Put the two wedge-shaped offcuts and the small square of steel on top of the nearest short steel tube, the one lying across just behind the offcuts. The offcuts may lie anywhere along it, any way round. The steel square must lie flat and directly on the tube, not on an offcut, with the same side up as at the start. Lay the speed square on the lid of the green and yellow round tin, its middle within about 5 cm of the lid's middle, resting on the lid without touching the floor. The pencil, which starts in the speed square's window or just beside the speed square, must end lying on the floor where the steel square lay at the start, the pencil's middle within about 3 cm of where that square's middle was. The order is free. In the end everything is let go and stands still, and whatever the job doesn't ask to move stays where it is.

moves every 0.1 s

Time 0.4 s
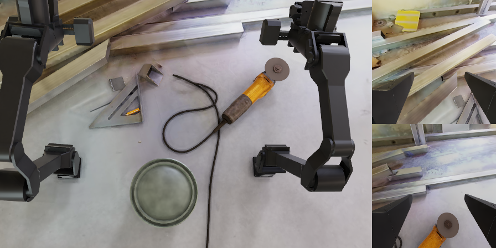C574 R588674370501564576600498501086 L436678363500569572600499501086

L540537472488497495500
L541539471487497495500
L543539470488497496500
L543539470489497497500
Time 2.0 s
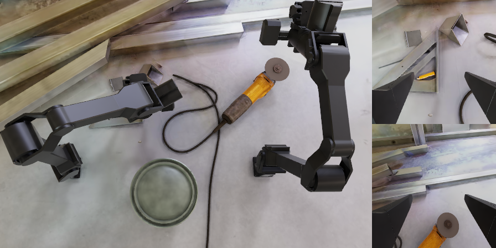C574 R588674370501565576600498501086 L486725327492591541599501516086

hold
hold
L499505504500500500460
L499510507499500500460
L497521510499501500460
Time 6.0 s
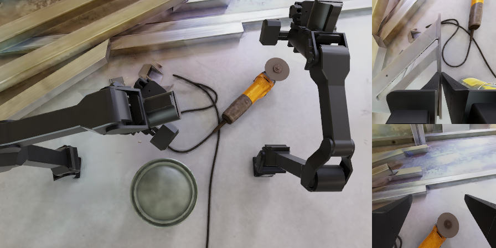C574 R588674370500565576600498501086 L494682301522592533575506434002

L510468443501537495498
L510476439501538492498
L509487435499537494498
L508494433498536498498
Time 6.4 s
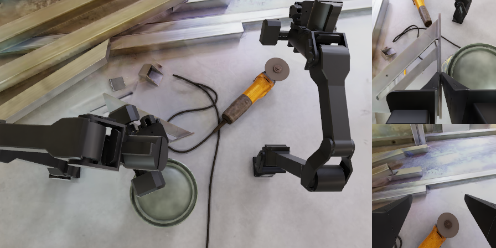C574 R588674370500565576600498501086 L497674280541589519538502407002

L506499432498535502498
L506501432498534503498
L506502435499533502498
L505503437500531502498
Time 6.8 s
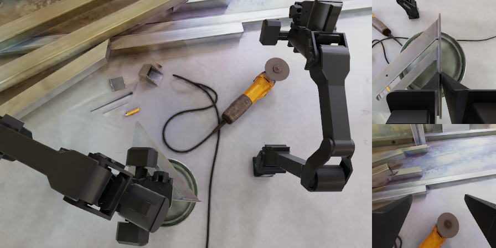C574 R588674370500565576600498501086 L498674252542591496491500400002

L504511456500521501498
L502518475500512500498
L501518492500505500498
L500512498
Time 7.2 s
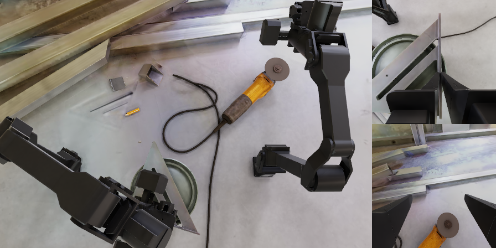C574 R588674370500565576600498501086 L499680240539591488470500405002

L500505500
hold
hold
hold
L500500500500500500540
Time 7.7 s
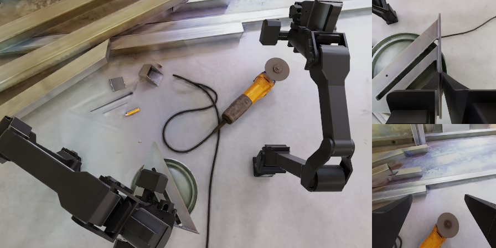C574 R588674370500565576600498501086 L499681240539591488470500405006

L500499501500500500540
L500490500500500500540
L500481500500500500532
L496480520505503498515
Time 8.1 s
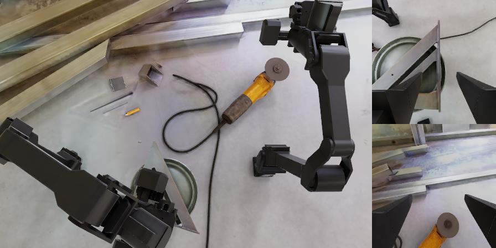C574 R588674370500565576600498501086 L499676241540591488470501405062

L493484540509506497506
L491493557514508497500
L489499563516509497500
L487504566518509499500
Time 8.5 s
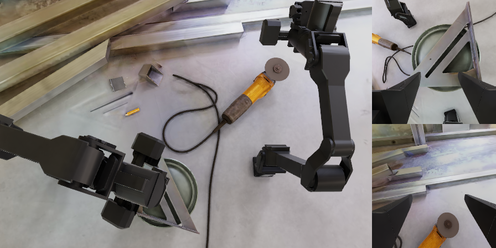C574 R588674370500565576600498501086 L496673260543590498461517409063

L486505566519509502500
L485510564518509508500
L484516562517510513500
L482525559513511517500
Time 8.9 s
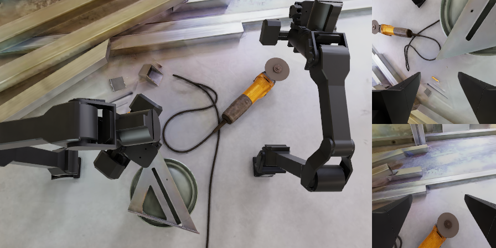C574 R588674370500565576600498501086 L490678290534593517445534424063

L481531556510512520500
L480538551507511518500
L480542546506512514500
L480544545504512512500
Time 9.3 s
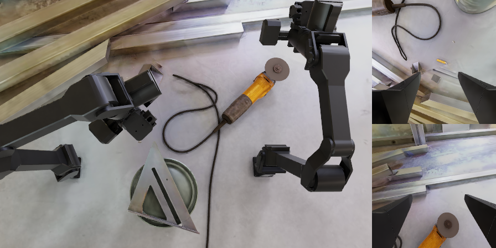C574 R588674370500565576600498501086 L483692308517596522429528435063

L480544544503512512500
L480545544501512511500
L481546543500512511500
L480546543499512510500
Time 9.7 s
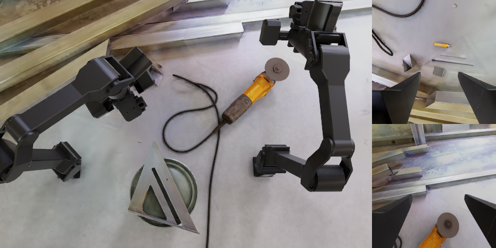C574 R588674370500565576600498501086 L475712328505597523414516451063

L480545543498512510500
L481543541497512509500
L482541539497512508500
L487531528498509505500
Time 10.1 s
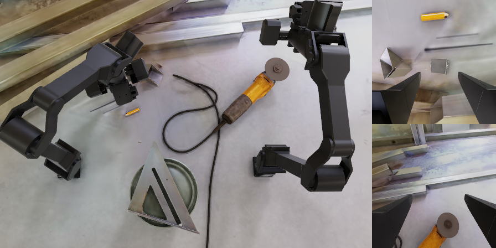C574 R588674370500565576600498501086 L467728344497598519406504465063

L491520519498506503500
L497508508
L499503503
hold
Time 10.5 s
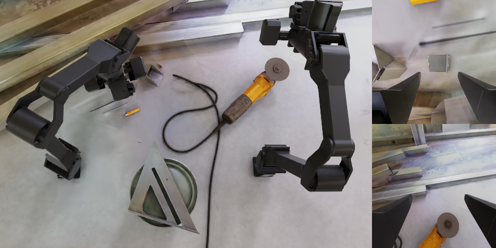C574 R588674370500565576600498501086 L466732347496598518405502468063

hold
hold
L500506500498499500500
L500512502497498499500
L499519503495497498500
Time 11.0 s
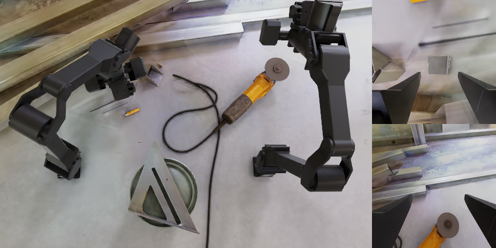C574 R588674370500565576600498501086 L466735348496599515406501466063

L498524503494497498500
L498519502496498499500
L499513501
L500509501
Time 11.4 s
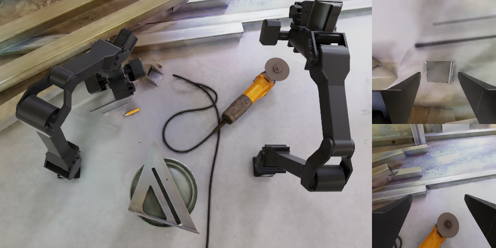C574 R588674370500565576600498501086 L465741348497599511407501464063

L500509501
L500504500
L500502499
L499502499
L500502499
L499503499
L500503499
L500502499
L499502500
L499503499
L500502499
L500503499
L500502500
L499502499
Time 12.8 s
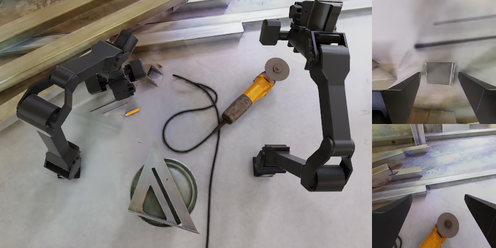C574 R588674370500565576600498501086 L465743349497599511407501464063

L500502499499500500460
L500503499499500500460
L501500499499500499460
L499499499500500500462
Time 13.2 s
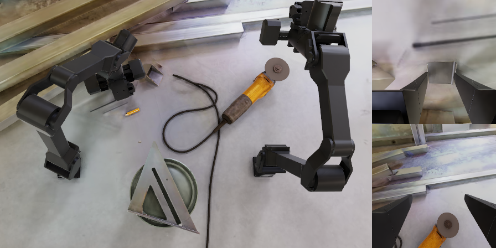C574 R588674370500565576600498501086 L465743349497599511407501463039

L500500500500501500463
L500501499499501500463
hold
hold
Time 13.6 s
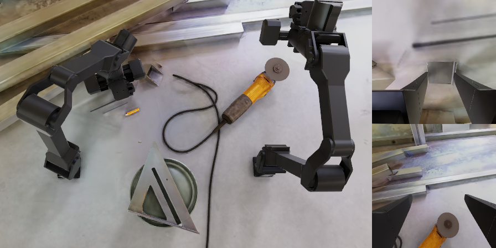C574 R588674370500565576600498501086 L465743349497599511407501464039

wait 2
L500492498
L500485497
L506471509501501499490
L511463518501502500490
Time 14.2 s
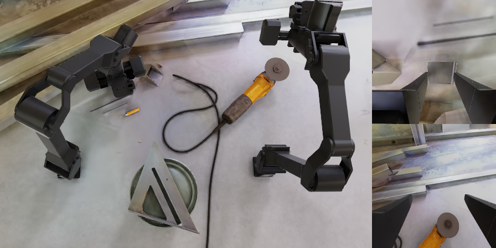C574 R588674370500565576600498501086 L466735350497599510406501465039

L518462534501504499490
L522469542500505500490
L521479551500506500490
L520485554501506500490
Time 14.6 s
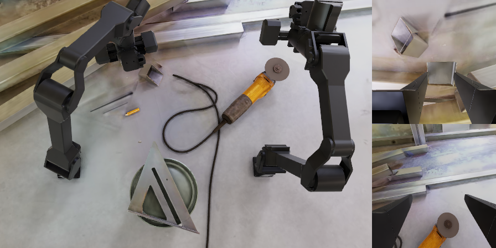C574 R588674370500565576600498501086 L475725367498599510404501472039

L516494554501506500490
L514500552500506500490
L508508535500503500490
L504514518
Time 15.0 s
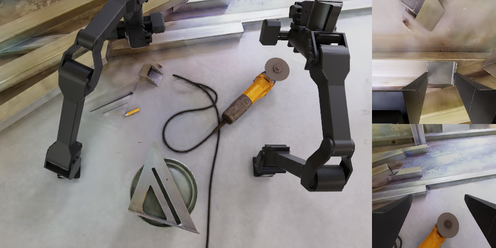C574 R588674370500565576600498501086 L480727384499600509402501479039

L501513506
L500510502
L500503500
hold
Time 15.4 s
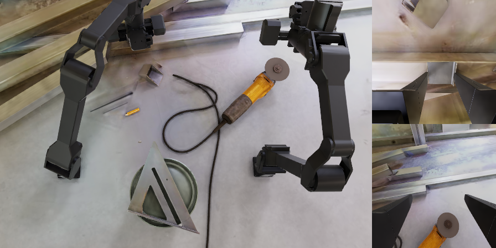C574 R588674370500565576600498501086 L480731385499600509402501479038

hold
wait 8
L500500500500501500525
L500500500500501500525
L500490499500500500524
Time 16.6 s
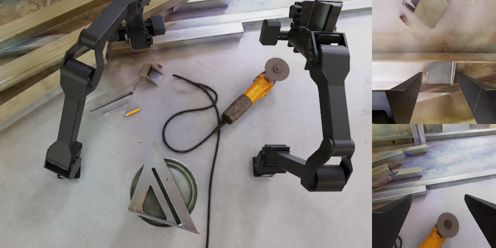C574 R588674370500565576600498501086 L480731385499600510402501479058

L500481498
L501480480500483498500
L501485460499466495500
L501493448498454494500
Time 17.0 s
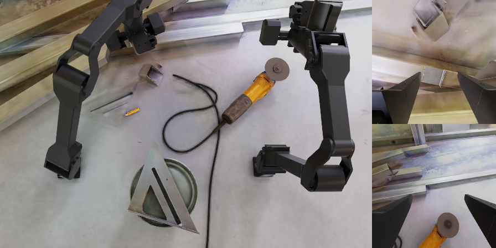C574 R588674370500565576600498501086 L480723374499600509413504450062

L501498446497452494500
L501502444497451495500
L500504443497450495500
L501508441497450495500
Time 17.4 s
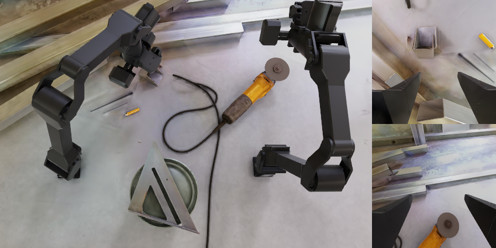C574 R588674370500565576600498501086 L480723352500600506466506406062

L500510439496450496500
L500512440496452497500
L500514442496452498500
L500511457497464498500
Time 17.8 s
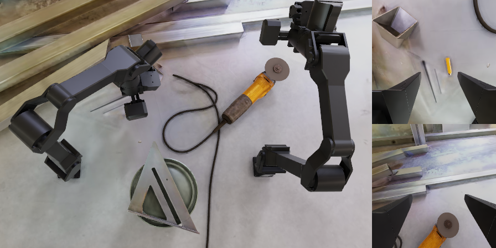C574 R588674370500565576600498501086 L480727329501600502531502405062

L500507472499475499500
L500503488500489499500
L500501496500497500500
hold
